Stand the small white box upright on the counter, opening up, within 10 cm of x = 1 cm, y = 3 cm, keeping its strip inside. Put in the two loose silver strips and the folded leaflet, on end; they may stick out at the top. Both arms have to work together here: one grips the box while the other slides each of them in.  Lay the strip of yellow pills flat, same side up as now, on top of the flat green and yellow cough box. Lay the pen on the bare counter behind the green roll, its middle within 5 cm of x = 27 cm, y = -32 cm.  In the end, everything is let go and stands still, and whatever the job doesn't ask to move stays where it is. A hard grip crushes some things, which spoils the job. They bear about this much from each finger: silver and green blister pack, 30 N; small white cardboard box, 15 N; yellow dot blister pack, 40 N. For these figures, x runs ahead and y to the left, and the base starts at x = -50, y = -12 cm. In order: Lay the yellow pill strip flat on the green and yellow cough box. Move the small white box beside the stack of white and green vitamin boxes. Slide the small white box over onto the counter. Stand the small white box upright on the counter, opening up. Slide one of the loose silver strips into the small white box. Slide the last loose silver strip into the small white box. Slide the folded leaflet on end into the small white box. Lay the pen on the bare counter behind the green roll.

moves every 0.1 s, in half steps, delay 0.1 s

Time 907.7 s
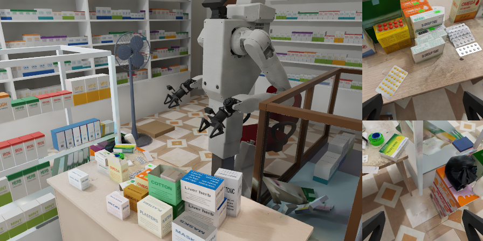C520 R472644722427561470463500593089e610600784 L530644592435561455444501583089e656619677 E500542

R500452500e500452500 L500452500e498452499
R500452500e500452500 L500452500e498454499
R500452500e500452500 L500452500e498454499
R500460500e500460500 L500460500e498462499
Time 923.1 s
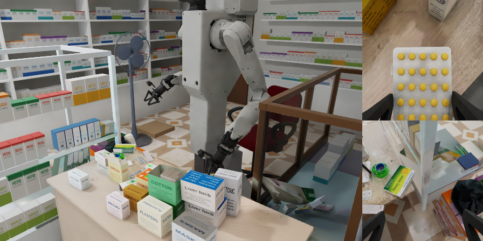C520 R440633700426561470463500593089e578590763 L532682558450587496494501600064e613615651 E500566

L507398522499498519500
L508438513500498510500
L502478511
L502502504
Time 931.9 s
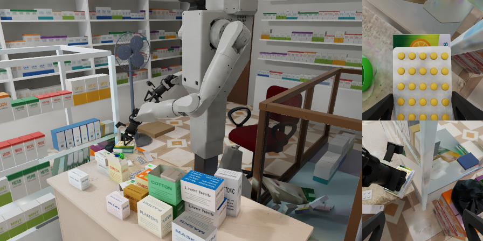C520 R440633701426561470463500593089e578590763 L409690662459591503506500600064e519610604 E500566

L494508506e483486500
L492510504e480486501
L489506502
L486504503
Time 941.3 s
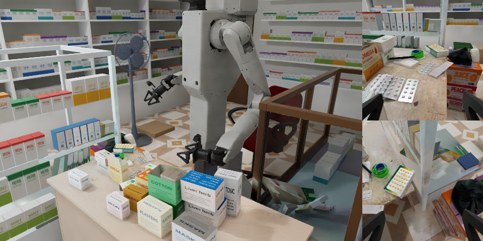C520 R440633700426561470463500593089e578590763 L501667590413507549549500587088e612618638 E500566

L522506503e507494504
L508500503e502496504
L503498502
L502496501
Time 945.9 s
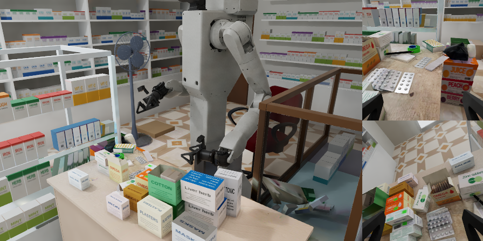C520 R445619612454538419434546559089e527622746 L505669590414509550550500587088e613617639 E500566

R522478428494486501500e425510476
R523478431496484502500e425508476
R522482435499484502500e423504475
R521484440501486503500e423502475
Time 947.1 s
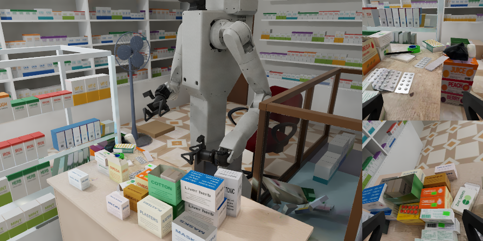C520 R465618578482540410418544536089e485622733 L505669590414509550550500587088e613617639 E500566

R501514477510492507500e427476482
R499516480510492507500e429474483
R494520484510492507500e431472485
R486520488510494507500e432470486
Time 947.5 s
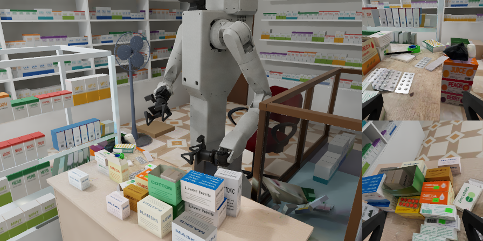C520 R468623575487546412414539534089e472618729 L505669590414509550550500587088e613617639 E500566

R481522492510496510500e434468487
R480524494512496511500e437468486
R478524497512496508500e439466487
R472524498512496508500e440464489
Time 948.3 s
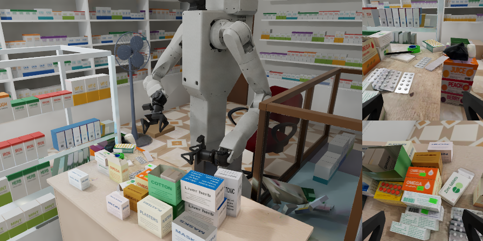C520 R463636574487559420410526534089e452608725 L505669590414509550550500587088e613617639 E500566

R456522511513502509500e454462493
R451518512513502509500e456462494
R452516511510502510500e458462494
R452516514509502508500e461464498
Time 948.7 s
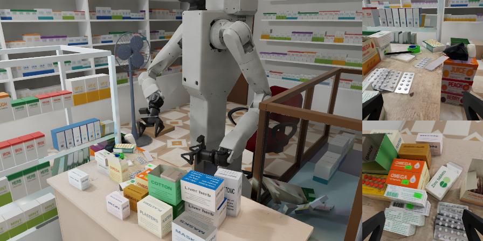C520 R455642577483565426408517536089e442602724 L505669590414509550550500587088e613617639 E500566

R451516515509504508500e463464497
R451512515509504508500e466466496
R451508515509504508500e469466496
R452506514510504507500e471468497
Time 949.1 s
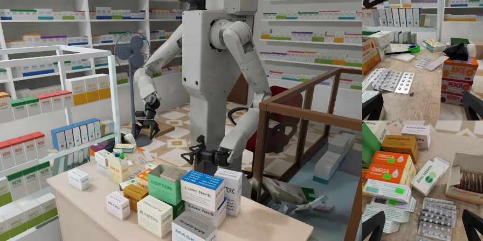C520 R449646580480569431408511538089e437597724 L505669590414509550550500587088e613617639 E500566

R454508515508504506500e473470496
R458506512507504507500e475472498
R461504515507504507500e478474500
R465502513506504506500e481476499
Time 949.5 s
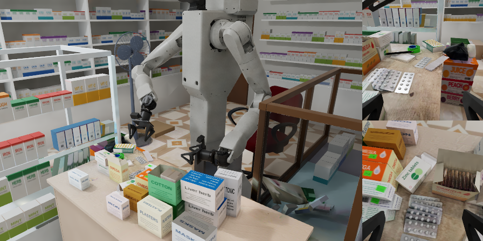C520 R442649583475572435409506541089e432592723 L505669590414509550550500587088e613617639 E500566

R466500511504504505500e483478500
R469500510504504505500e486480500
R473500508e487482501
R479498505503502502500e490484500
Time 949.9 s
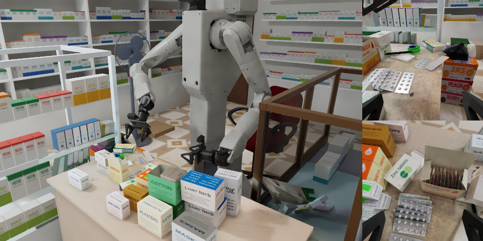C520 R436651586472574438410501543089e430589723 L505669590414509550550500587088e613617639 E500566

R483496503e491488499
R489496502e496490499
R492496502e497492501
R496498502
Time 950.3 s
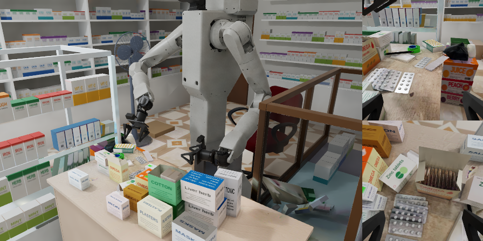C520 R435651586471574439410501544089e429588723 L505669590414509550550500587088e613617639 E500566

R497496501
R497496501
R497496501
R497496501
R497496501
R497496501
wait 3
R506508473501508498488
R511518445503514495488
R520524424502516494493
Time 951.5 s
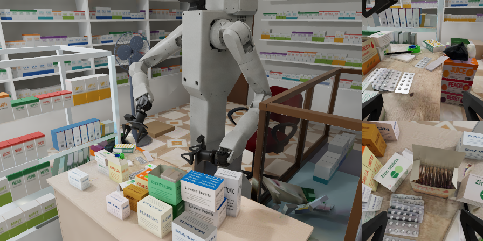C520 R430654585466576444413498550077e430589720 L505669590414509550550500586088e613617639 E500566

R532508437499508494500
R531512444500508493500
R520522441503514492500
R507528432503520495500
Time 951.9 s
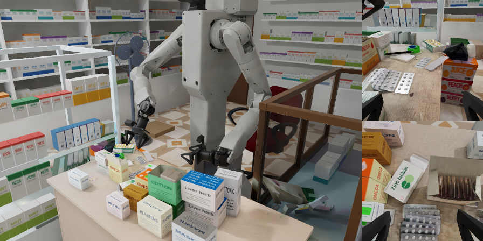C520 R434657573466578447417502556076e435594706 L505669590414509550550500586088e613617639 E500566

R517512449501510496500
R530514445501512491500
R522522438503520488500
R505526453506520492500
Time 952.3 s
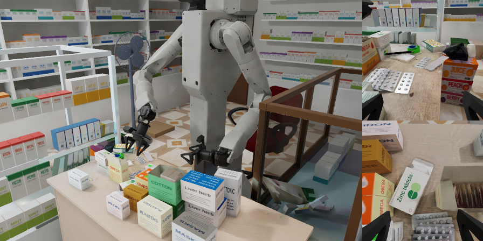C520 R437661563464580451423504563076e441597696 L505669590414509550550500586088e613617639 E500566

R515526457506518484500
R515528460507522478500
R497540464511530476500
R500538464511530476500
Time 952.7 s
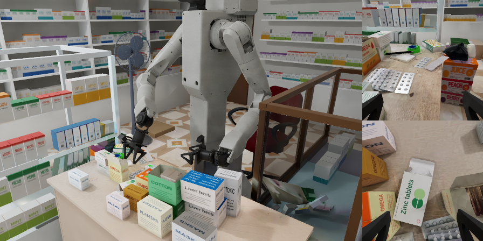C520 R435667556466586462435508576076e449599683 L505669590414509550550500586088e613617639 E500566

R505540467510524475500
R509538472507516478500
R506528480506512484500
R507522486505506489500
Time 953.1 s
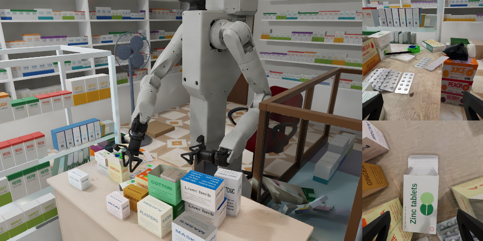C520 R435675550474592472449512585076e456599671 L505669590414509550550500586088e613617639 E500566

R501520491501502491500e500482476
R500518493500500493500e495482482
R490508493501500496500
R491504492
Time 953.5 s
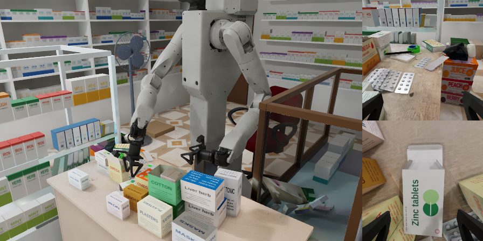C520 R436681550480595474452513586076e458597667 L505669590414509550550500586088e613617639 E500566

R497506491501500496500
R504508491502500494500
R504508493
R502502494e496488492
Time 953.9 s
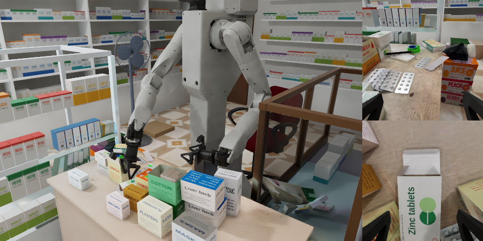C520 R434683549482595475453514587076e459596664 L505669590414509550550500586088e613617639 E500566

R502496494e491488496
R497490493
R498490496
R499494497
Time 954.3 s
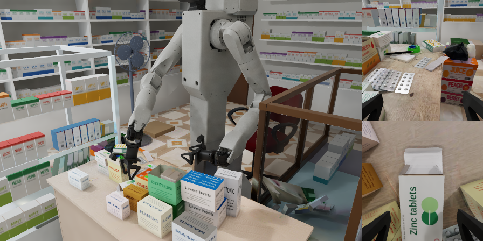C520 R434683548483595475452514587076e458594663 L505669590414509550550500586088e613617639 E500566

R502496497
R504496498
R505494496
R502496497
R502496497
R502496497
R504496498
R502494497
R502494497
R507506493
R509516490
R508518491498502499500
R511510495
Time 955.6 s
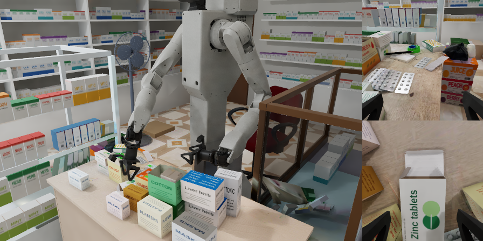C520 R434685547483595475453515587076e459594661 L505669590414509550550500586088e613617639 E500566

R507508497
R507512497
R506516499
R507516500e505492489
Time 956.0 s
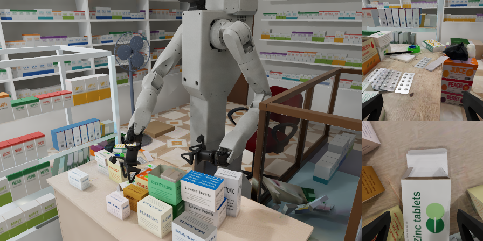C520 R434687546484595474453516587076e461593659 L505669590414509550550500586088e613617639 E500566

R505520503e504490491
R506514502
R504512508
R508512510
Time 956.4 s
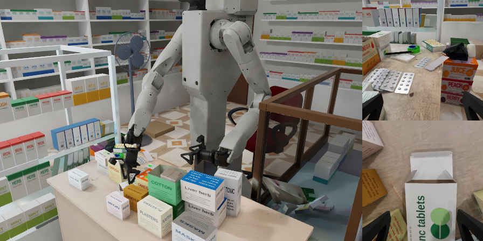C520 R435688545483595473454517587076e461592658 L505669590414509550550500586088e613617639 E500566

R508506506
R507506507
R507506507
R507506507
R508506506
R511506505
R511506505
R508506506
R508506506
R507506507
R507506507
R510508509501498498500
R515510513501496498500
R517512518
R513512516
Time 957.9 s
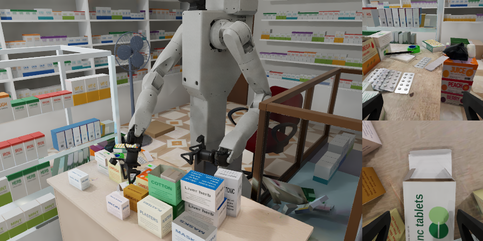C520 R435688545484595472453517587076e461593658 L505669590414509550550500586088e613617639 E500566

R511512512
R509508508
R509508508
R510508507
R510508507
R510508507
R510508507
R510508507
R509508508
R506508509
R507508507
R508506506
R507506507
R506508509
R507508507
R508506506
R507506507
R507506507
R509518508
R508528510
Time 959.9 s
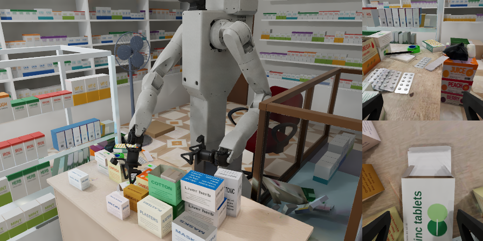C520 R436689546483595472452517586076e461593659 L505669590414509550550500586088e613617639 E500566

R507528514
R509530516
R508532517
R507538522506502499500
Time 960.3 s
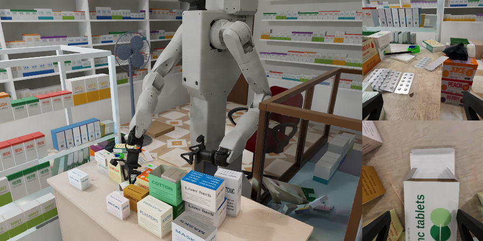C520 R435691545483594471452517586076e463593657 L505669590414509550551500586088e613617639 E500566

R511532517
R509536518
R508540520
R508542520
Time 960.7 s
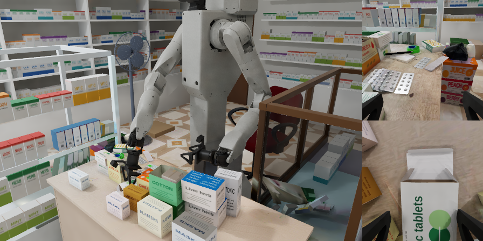C520 R435691545481595474452515587076e465592655 L504669590414509550551500586088e613617638 E500566

R508542520
R507542522
R507542522
R506540523
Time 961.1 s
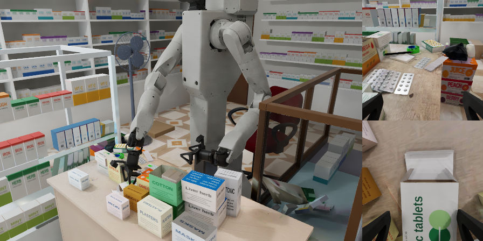C520 R435691545481595474452514587076e466592654 L504669590414509551551500586088e613617638 E500566

R505540525
R507542526
R507540526
R505540525
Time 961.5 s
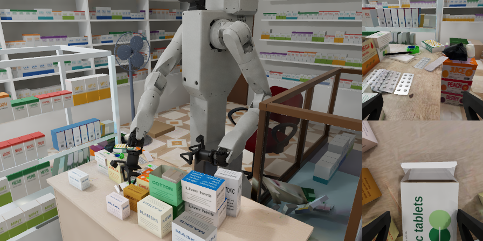C520 R435691545481595474452515587077e466592654 L504669590414509551551500586088e613617638 E500566

R504540527
R503540528
R505540529 B501501505
R503538528 B501501505
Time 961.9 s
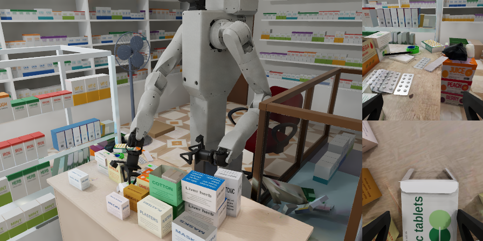C520 R435692545481595474453515587077e466592654 L504669591415509551551500586088e613617638 E500566

R502538530 B501501506
R500500500500500500500 B500500500
hold
R499496504
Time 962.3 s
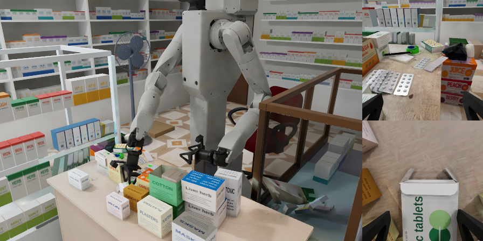C520 R435692545481595474452515587077e466592654 L504669591415509551552500586088e612617638 E500566

R499496504
R498500506e493504510
hold
hold
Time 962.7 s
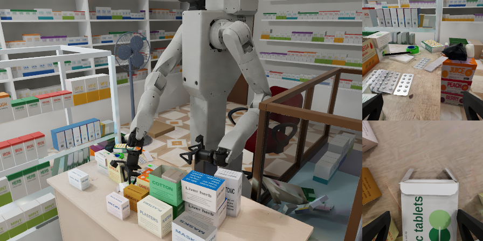C520 R435692545481595473452515587077e466592655 L504669591415509551552500586088e612617638 E500566

R501488510
R502476516501502496500
R497468519
R490460515
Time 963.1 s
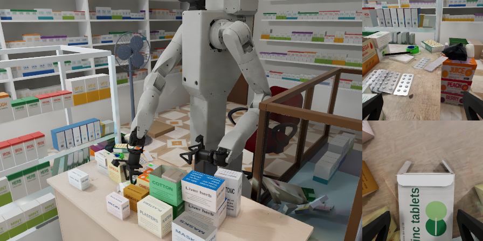C520 R437691548483595475453514587077e463593659 L504669591415509551552500586088e612617638 E500566

R490468505
R492480497
R491490496
R494488494
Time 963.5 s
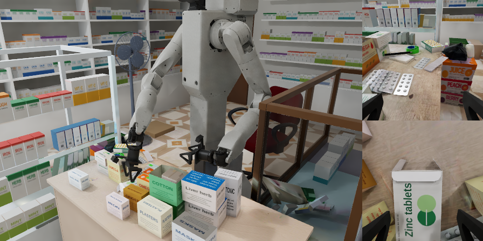C520 R436688550483595475453515587077e459594663 L504669591415509551552500586088e612617638 E500566

R497488491
R495488492
R497488491
R495488492
R495488492
R493490493
R495488492
R494488494
R494488494
R495488492
R497490486498502499507
R496492481498502499507
R494494480499502502505
R494492477
